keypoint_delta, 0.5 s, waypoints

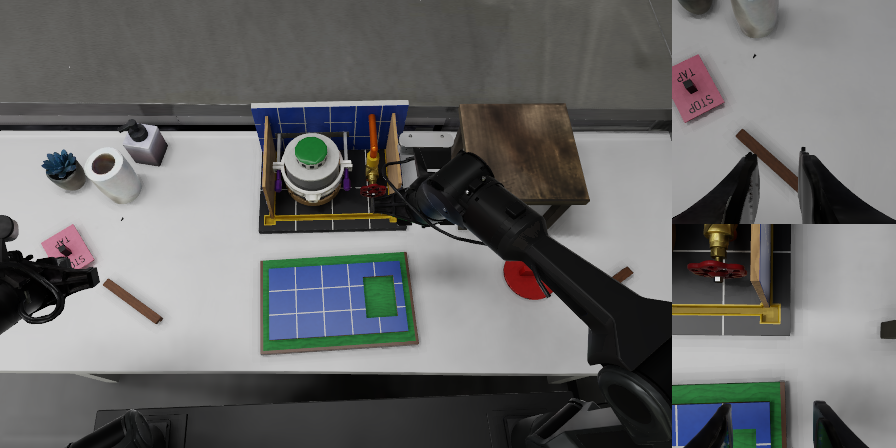R 127 664 329, -4 93 36, 100 4 3, 34. L -358 567 200, -9 80 59, 99 1 14, 20. Camera 849, 0 91 42, 100 0 0

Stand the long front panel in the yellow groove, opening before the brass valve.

R490553462503515441512512445 L500500500505500501496500499
